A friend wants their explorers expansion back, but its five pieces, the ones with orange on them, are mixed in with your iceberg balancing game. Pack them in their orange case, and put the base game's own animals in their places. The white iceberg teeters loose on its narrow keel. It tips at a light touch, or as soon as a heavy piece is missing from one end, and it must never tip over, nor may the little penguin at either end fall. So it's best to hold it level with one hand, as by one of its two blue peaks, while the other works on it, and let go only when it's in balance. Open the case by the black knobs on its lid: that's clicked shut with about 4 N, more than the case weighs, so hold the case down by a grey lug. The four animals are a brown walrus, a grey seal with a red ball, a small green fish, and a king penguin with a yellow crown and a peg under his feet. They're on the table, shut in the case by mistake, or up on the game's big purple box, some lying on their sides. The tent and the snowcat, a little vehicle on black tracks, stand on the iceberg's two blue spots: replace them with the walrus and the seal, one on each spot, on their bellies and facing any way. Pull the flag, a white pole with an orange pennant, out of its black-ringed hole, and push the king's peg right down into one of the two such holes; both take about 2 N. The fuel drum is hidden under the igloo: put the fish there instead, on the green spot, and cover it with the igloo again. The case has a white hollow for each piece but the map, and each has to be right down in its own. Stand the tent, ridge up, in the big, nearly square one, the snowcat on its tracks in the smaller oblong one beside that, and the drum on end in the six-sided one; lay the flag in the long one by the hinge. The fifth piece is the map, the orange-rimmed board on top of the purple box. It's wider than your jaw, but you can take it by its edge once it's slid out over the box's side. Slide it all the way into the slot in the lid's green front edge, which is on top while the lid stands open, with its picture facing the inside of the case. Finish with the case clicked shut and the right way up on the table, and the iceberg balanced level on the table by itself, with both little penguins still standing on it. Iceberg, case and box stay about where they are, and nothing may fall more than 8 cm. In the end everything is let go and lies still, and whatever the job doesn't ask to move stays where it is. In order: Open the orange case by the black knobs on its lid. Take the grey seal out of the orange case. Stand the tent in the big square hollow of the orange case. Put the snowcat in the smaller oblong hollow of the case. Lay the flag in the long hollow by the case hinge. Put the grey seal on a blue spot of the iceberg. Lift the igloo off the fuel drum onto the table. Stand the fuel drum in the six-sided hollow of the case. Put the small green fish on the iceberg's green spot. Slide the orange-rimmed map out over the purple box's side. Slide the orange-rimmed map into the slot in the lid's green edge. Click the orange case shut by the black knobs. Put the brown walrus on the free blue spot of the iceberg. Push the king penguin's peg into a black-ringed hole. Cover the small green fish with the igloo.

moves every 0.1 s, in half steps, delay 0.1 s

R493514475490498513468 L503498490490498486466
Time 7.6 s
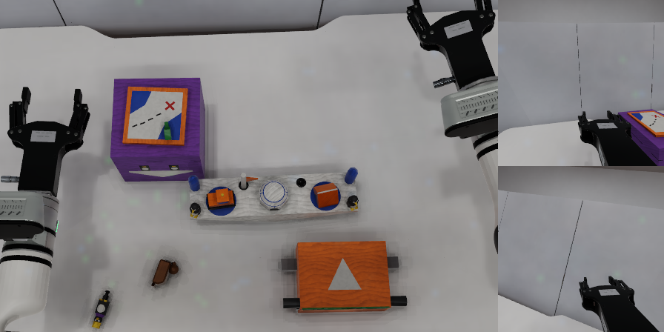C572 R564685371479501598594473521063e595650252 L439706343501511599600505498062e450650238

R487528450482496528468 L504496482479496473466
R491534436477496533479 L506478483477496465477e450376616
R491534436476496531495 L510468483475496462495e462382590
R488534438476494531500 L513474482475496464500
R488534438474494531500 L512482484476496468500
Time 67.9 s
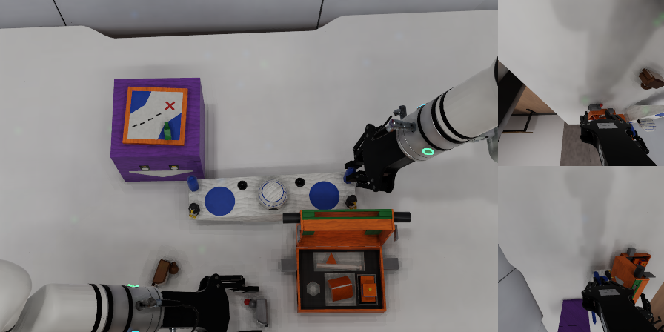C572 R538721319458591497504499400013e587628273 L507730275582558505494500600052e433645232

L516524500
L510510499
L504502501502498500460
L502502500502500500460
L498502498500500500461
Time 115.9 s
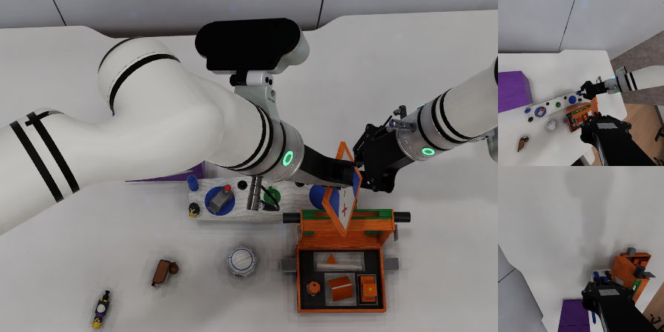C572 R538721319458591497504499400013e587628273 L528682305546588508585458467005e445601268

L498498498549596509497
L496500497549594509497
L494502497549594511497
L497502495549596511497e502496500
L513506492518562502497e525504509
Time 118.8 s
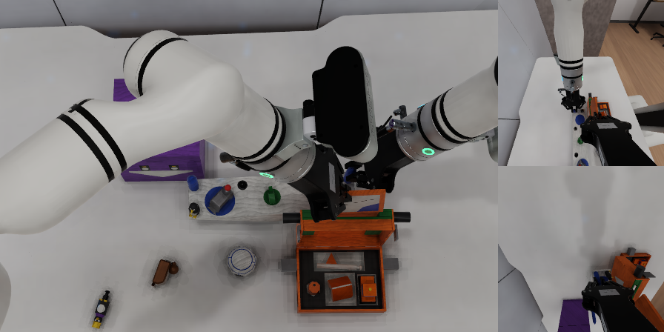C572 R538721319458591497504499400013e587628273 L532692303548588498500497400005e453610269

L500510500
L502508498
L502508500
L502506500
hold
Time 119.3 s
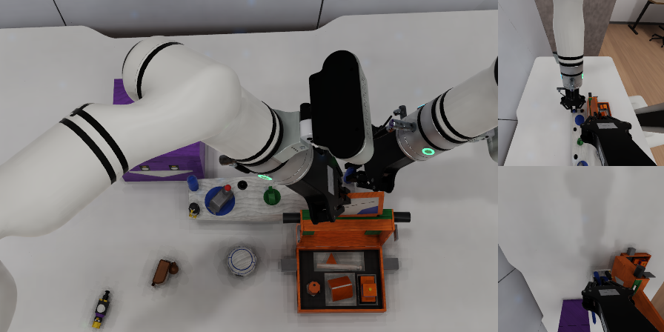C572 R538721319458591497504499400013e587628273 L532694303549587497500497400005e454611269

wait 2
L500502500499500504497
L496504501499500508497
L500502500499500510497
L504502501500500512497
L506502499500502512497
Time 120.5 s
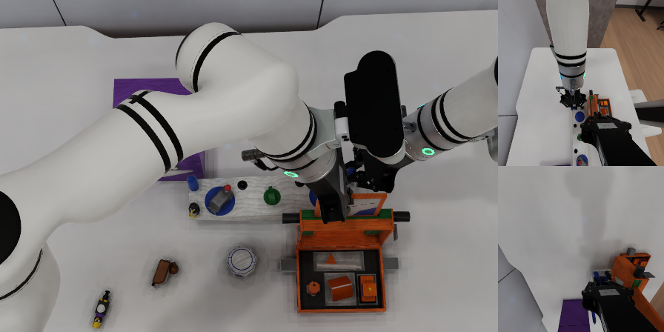C572 R538721319458591497504499400013e587628273 L533696304537593496501496400005e463608271

hold
hold
hold
hold
L500512500
L500526500
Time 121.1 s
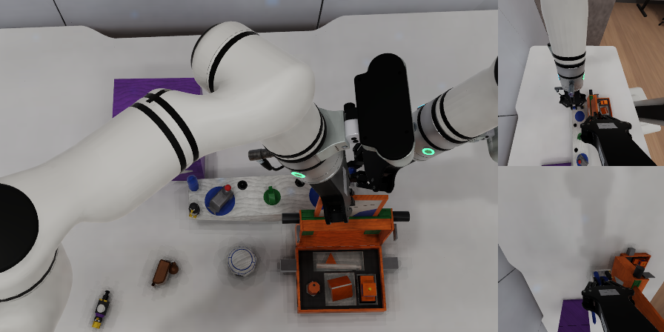C572 R538721319458591497504499400013e587628273 L533696303534594497500496400005e466608271

L500536498
L500538498
L500532500
L500526500
L500522500
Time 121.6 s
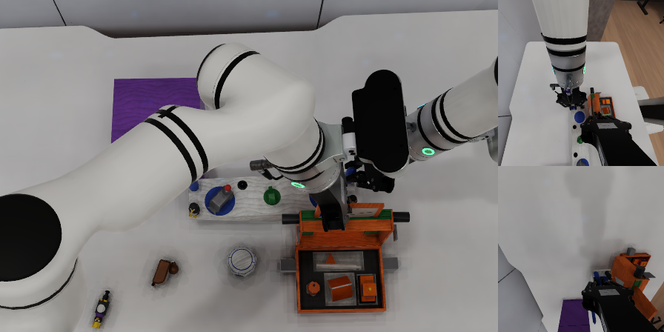C572 R538721319458591497504499400013e587628273 L533704303534594496500496400005e468612270

L500518500
L500516502
L500516502
L500514500
L500512500
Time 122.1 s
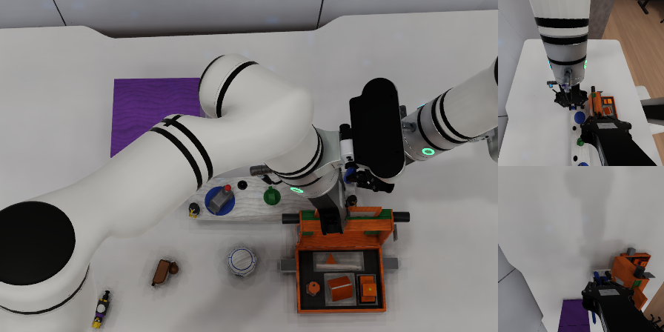C572 R538721319458591497504499400013e587628273 L533708303534594496500496400005e469614270

L498512502
L498508502500498500514
L500504502500498500511
L500500502500500500508
hold
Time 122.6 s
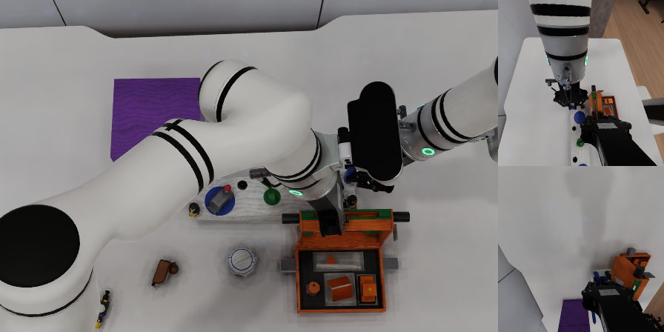C572 R538721319458591497504499400013e587628273 L533710303534594497500496400015e469615269

hold
hold
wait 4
L500492500
L500484500
L484472500501498492500
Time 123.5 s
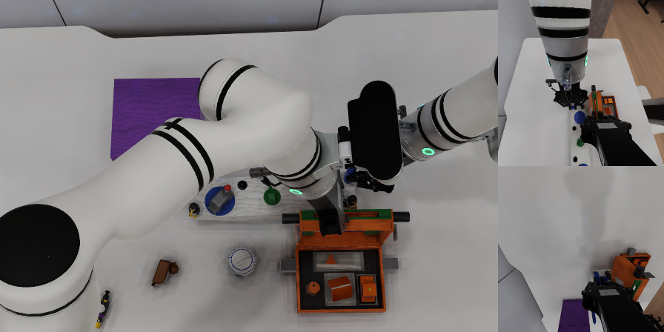C572 R538721319458591497504499400013e587628273 L533709303534594496500496400015e467615269

L466464499502498484500
L441490502501498476514
L439514500502498472514
L440526496501494476509
L468512498500494488500
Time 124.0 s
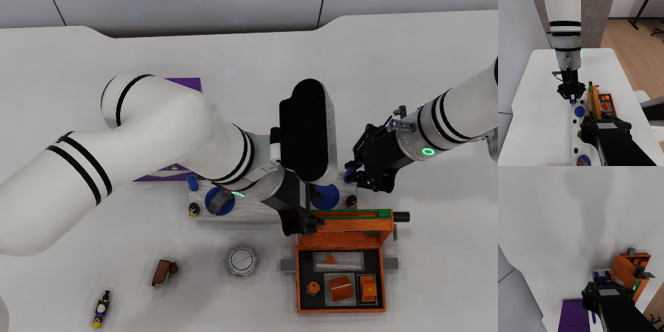C572 R538721319458591497504499400013e587628273 L524706303550587498498499400027e450618266

L476508499499496490500
L478508499502498486500
L466516499500496488500
L474510500499496492500
L482506500499496494500
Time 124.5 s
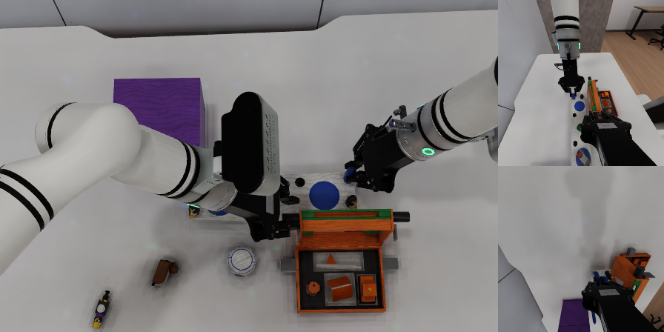C572 R538721319458591497504499400013e587628273 L517708302559581500500500400028e441624260

L484506498499498494500
L480508499499498494500
L482508498499498494500
L484508496499498494500
L490506497
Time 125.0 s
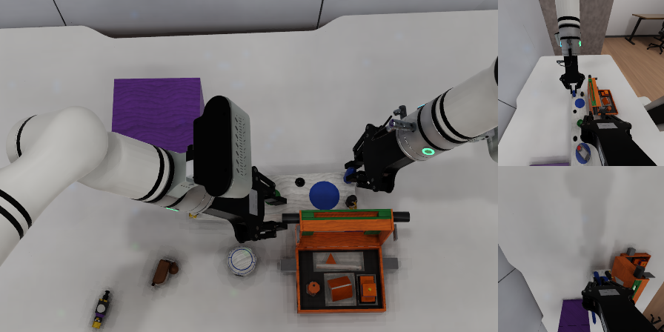C572 R538721319458591497504499400013e587628273 L514709302563578501500500400028e439626257

L494504497
hold
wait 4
L504506499
L510512499
L512514502
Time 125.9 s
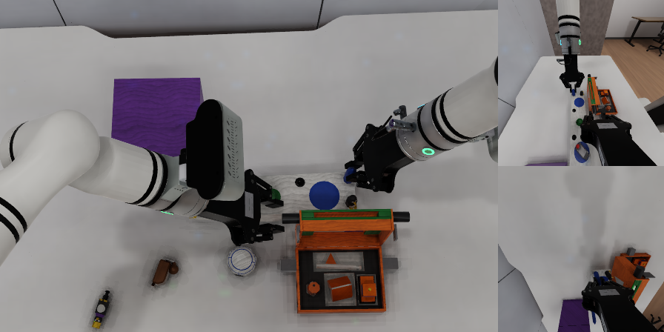C572 R538721319458591497504499400013e587628273 L514710302564577500501500400028e439628256

L510514503
L510512503
L510512501
L508510501
L506508503
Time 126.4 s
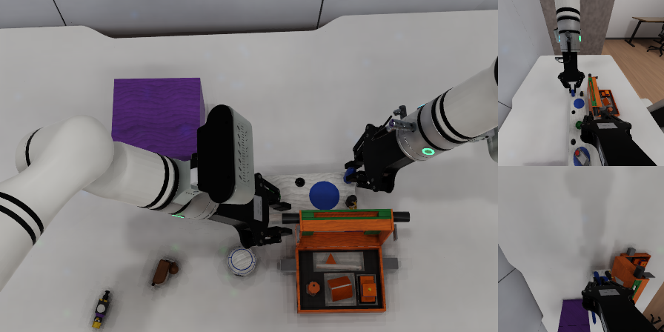C572 R538721319458591497504499400013e587628273 L516713302564577500501499400028e442629257

L503506505
L502504502502500500472
L502502502502500500472
L500502502500500500484
L498502502500500500489
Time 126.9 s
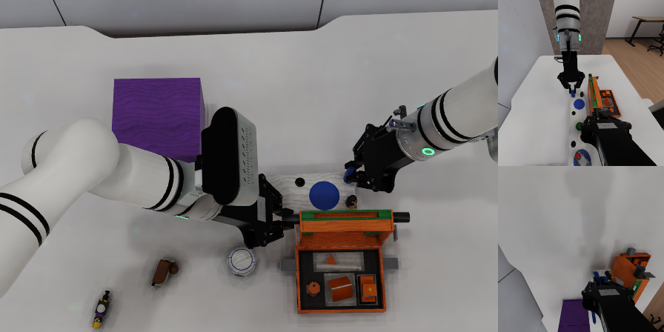C572 R538721319458591497504499400013e587628273 L517714302565576501501500400012e442630257

L498500500500500500489
L498500500500500500489
hold
hold
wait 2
L499498476
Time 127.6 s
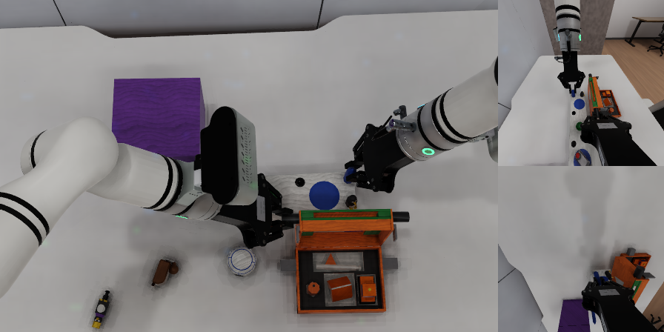C572 R538721319458591497504499400013e587628273 L517714302565576501501500400013e442630256

L501496452
L500502437
L500510437
L500520439
L500528441
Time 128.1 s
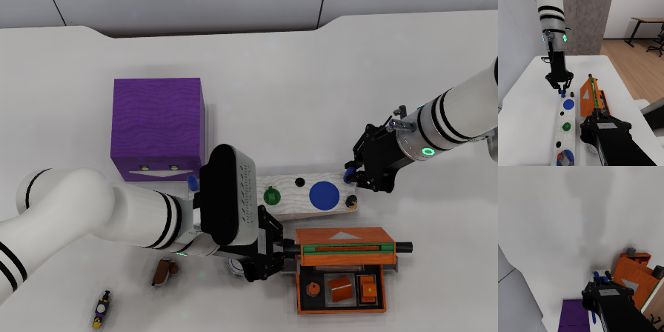C572 R538721319458591497504499400013e587628273 L517715290565576501502500400013e434631250

L498520467
L497522477
L499524480
L499528476
L502514486
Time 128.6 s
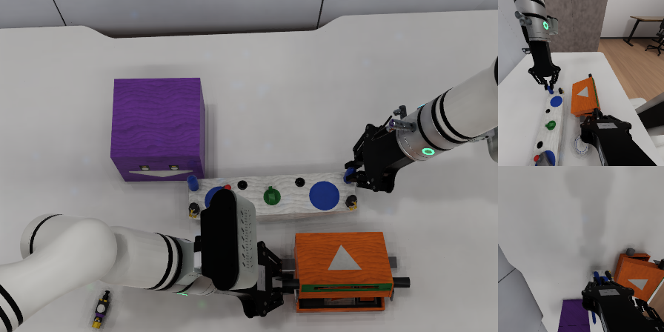C572 R538721319458591497504499400013e587628273 L517721281565576500501499400013e431634245

L501514490e500500500
L503514492
L501514492
L503512494
L503514492
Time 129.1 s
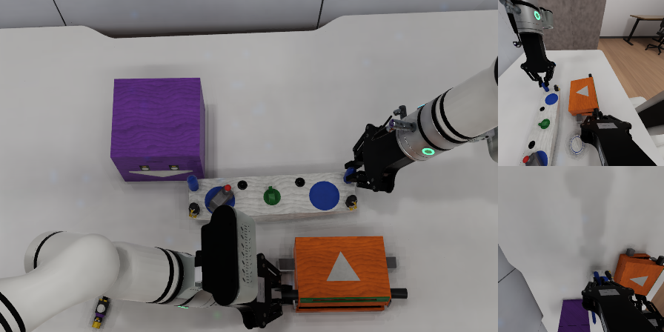C572 R538721319458591497504499400013e587628273 L517724279564576501501500400013e431635244

L503514494
L503512494
L503508496
L502502498
hold
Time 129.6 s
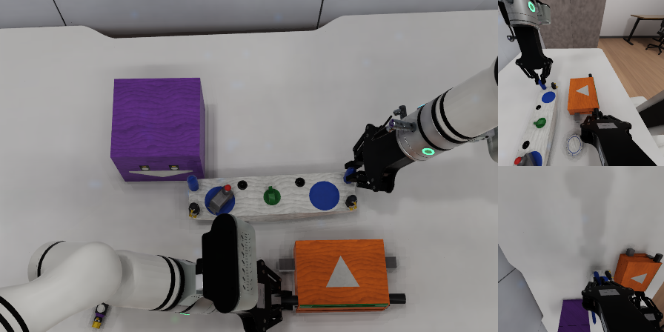C572 R538721319458591497504499400013e587628273 L517727278564576501501500400013e432637243

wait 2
L502502498
hold
L502504498
L502504498
L502504498
L502504498
L502504498
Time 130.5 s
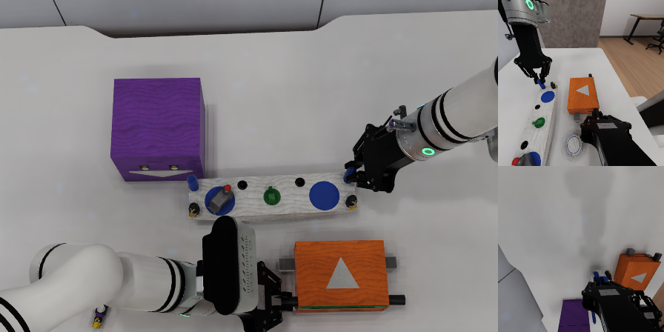C572 R538721319458591497504499400013e587628273 L517728277564576501501500400013e432637242

L502504498
L502504498
L502502498
L502502498
L502504498
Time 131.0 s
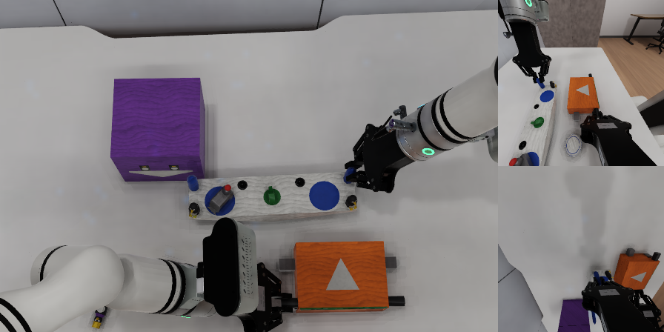C572 R538721319458591497504499400013e587628273 L517729277564576501501500400013e432638242

L503504496
L500500500
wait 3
L500500500500500500517
L500500500500500500517
L500500500500500500514
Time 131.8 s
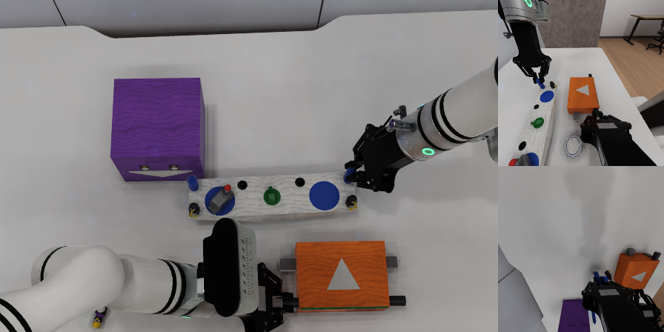C572 R538721319458591497504499400013e587628273 L517729277565576501502500400020e432638242

hold
hold
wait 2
L500492500
L500484500
L494468501501502506500
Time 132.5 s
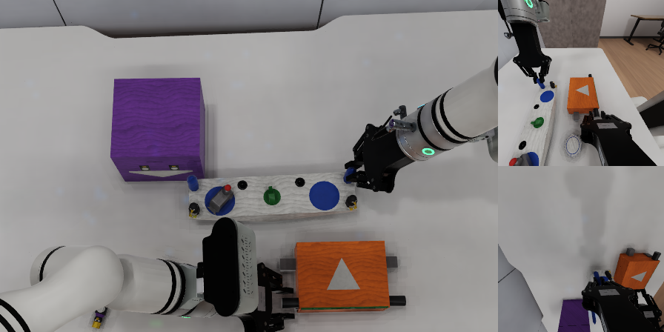C572 R538721319458591497504499400013e587628273 L517728277565576501502499400028e432637243

L487456506502504512500
L474472513507508523524
L464496513508510531524
L456508514509514536516
L451508516509514536500
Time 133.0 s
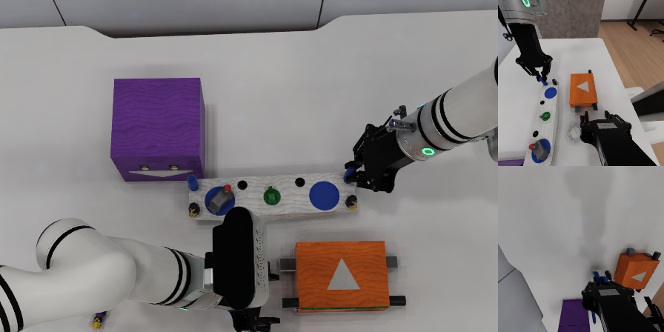C572 R538721319458591497504499400013e587628273 L511724278550587500499501400051e430626251

L456506512507512537500
L464504511507512537500e548456551
L468504512507514535500
L466506510507514535500
L462508509507512537500
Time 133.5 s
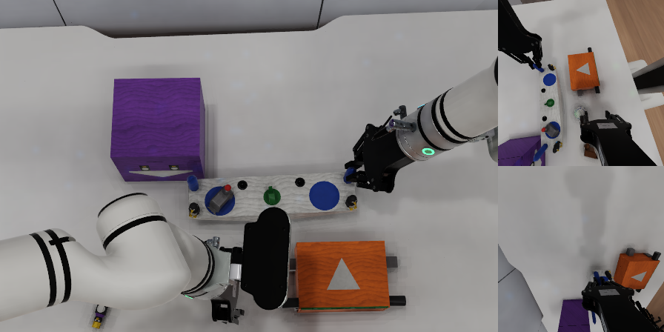C572 R538721319458591497504499400013e587628273 L500726281519598502490504401052e441616263

L462506511505512537500
L464506511505510535500
L466506512505510535500
L462506509505510537500
L460506511507510537500e579500511
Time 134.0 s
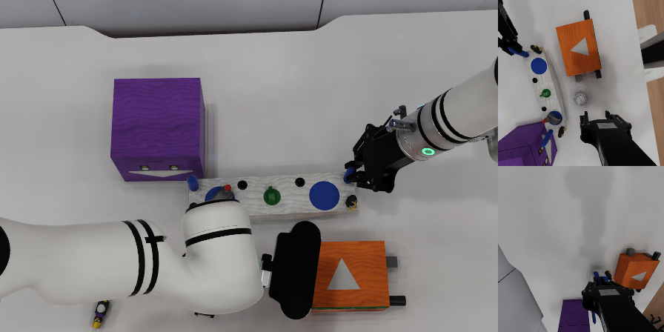C572 R538721319458591497504499400013e587628273 L490728284488599506480504402052e456614268

L462506511506510533500e570502504
L470504510502508527500
L475504507503506521500
L484504502502504512500
L486502502502504512500
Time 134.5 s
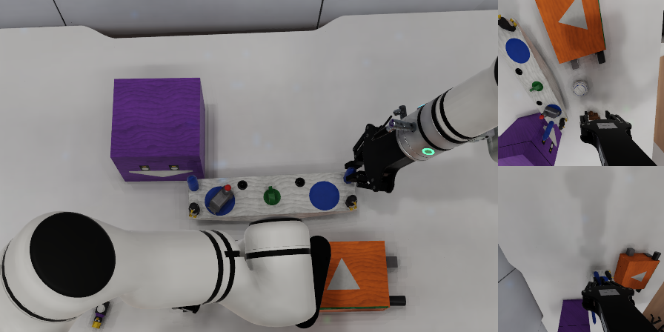C572 R538721319458591497504499400013e587628273 L481729286465593512474502404052e471616269

L485502506502502512500
L487502504500504512500
L485502504500504514500
L486502502502504514500
L490502501503502510500
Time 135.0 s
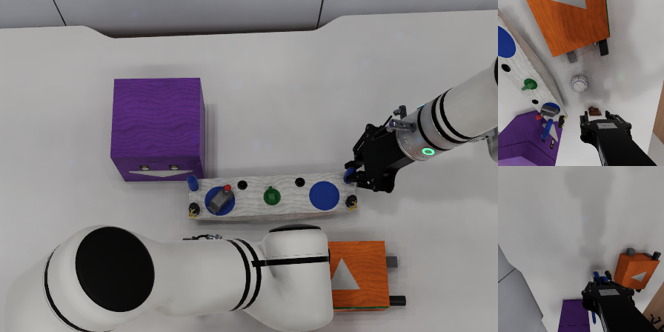C572 R538721319458591497504499400013e587628273 L477730287455588514471500404052e476619267

L496500501
hold
hold
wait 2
L496508501
L494514501
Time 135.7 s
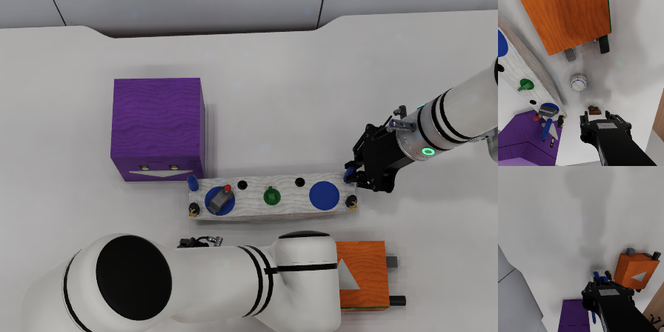C572 R538721319458591497504499400013e587628273 L477730287452586515471500404052e479621266

L488524500
L486532502
L488524500
L494514497
L500506498498500500460
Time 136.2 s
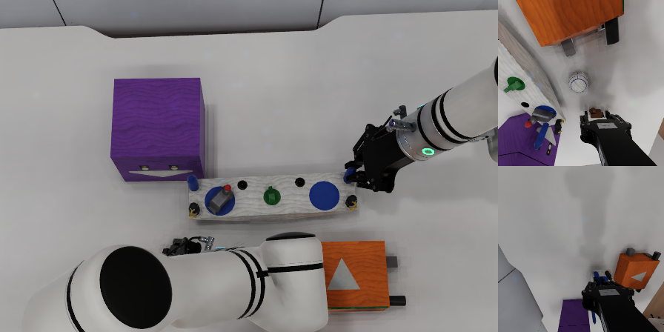C572 R538721319458591497504499400013e587628273 L474734288452586515471501404052e478624265

L500504500498500500460
L502502498498500498460
L503502496498500498461
L501502496498500500461
L501502496
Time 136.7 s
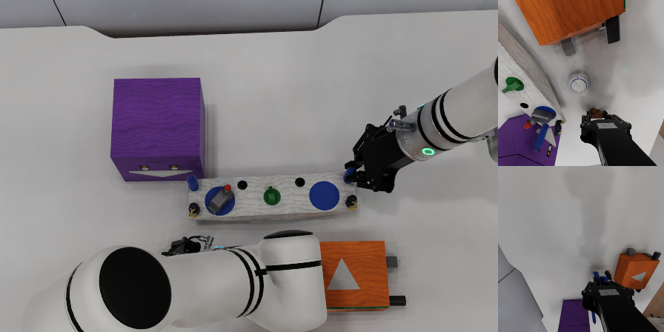C572 R538721319458591497504499400013e587628273 L474735288452586515470500405040e478624265

L500494498
L500484498
L506452501501498496490
L511426508503496492490
L522434517505492480490
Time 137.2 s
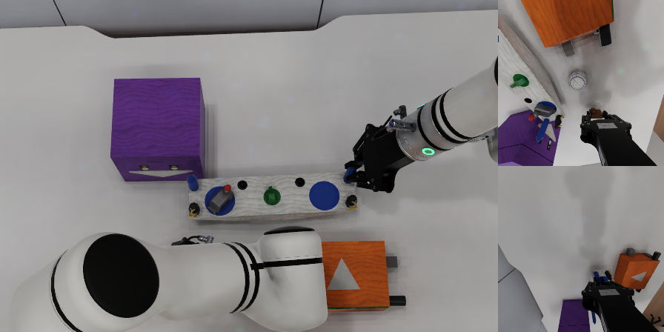C572 R538721319458591497504499400013e587628273 L474729288454588514472500404040e475619267

L532456520504488468490
L538468519505484462490
L538470517505484462490e435450505
L540474520505484464490e439458500
L541476522505484464490
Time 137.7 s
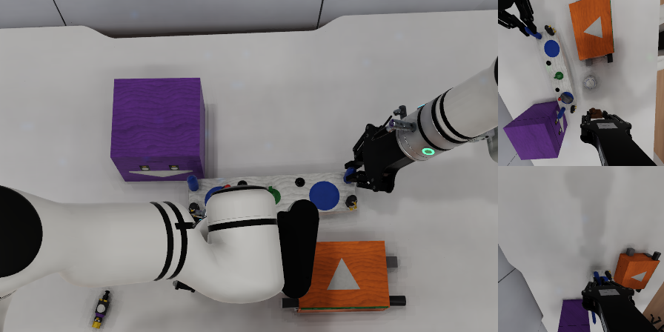C572 R538721319458591497504499400013e587628273 L483719292478597514485510402040e460606271

L544482520505484462490
L542486520505484462490
L542490520505484464490
L544492520505484464490
L548496521505486462490
